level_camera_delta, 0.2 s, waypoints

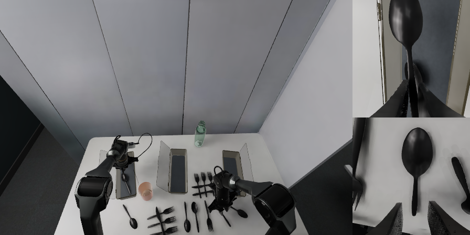R 237 927 242, 16 94 -30, 89 0 46, 26. L -293 887 443, -18 98 2, 94 17 31, 7. Camera 976, 0 73 68, 100 -1 0

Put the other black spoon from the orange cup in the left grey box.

R500500500500500500501 L499539498499500500493
